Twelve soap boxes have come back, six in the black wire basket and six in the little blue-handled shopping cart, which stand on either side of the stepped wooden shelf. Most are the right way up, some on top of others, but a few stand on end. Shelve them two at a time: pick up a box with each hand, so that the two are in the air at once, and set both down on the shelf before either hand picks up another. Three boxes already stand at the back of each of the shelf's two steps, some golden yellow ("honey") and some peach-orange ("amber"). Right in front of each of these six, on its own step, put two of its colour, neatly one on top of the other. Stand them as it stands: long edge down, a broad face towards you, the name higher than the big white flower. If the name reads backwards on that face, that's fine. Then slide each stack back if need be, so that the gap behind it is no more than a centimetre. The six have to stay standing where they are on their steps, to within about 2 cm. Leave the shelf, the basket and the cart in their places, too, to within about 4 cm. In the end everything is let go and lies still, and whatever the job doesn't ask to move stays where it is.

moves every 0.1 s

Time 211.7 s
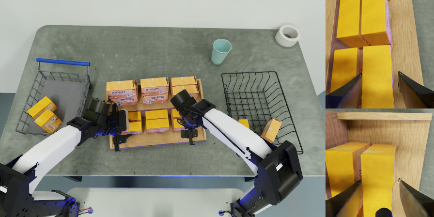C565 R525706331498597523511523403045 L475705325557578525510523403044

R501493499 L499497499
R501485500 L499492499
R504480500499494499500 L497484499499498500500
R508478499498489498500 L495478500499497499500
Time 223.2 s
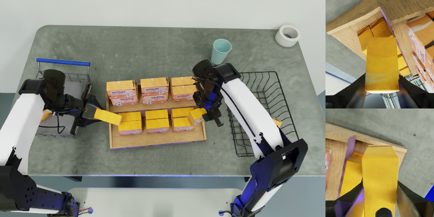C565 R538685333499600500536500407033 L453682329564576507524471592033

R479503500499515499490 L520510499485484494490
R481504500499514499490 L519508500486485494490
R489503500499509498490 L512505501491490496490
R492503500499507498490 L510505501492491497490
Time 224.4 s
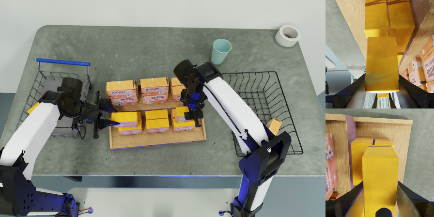C565 R526686334499600500514500401034 L465686328574567507493497600033

R497503499499503498490 L505504500496496499490
R499503499499502498490 L503503500498497500490
R501504499 L500503501
R502503499 L499502501
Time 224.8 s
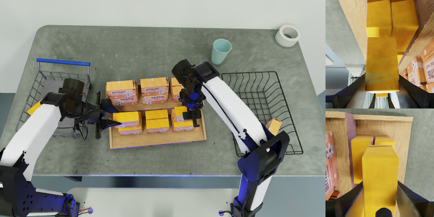C565 R525686334499600500512500401034 L467687328575566508490500600033

R502503499 L499502501
R502503499 L499503501
R502504499 L499502501
R502503499 L499502501
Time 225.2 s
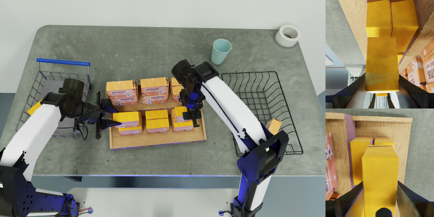C565 R525686334500600500512500401034 L467687328574566508490500599033

R501502499 L499502500
hold
hold
hold
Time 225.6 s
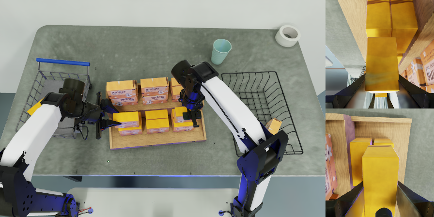C565 R525686334500600499512499401034 L466687328574567508489500599033

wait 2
R500504498 L502503499500500498490
R499508497 L504505499500500496490
R498509499501501500490 L505506499500500496490
R498507501 L505506500500500496490
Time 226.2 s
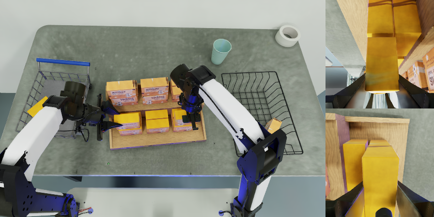C565 R526691332502600498511497401034 L467690327575565508489500599033

R499505501 L503505500500500497490
R499503501 L503504500
R498502502 L502503500
R498502502 L502502500
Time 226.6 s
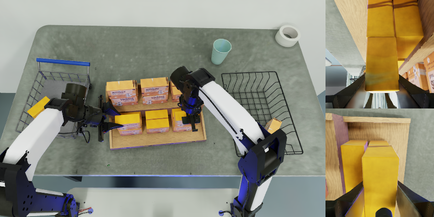C565 R526692332502600498511498401034 L468691327576564509489500599033

R498501502502500500514 L501502500500501498514
R499501502502500501513 L501502499500501499513
R499500501501500501509 L500502499499500500509
R499498501 L499503500
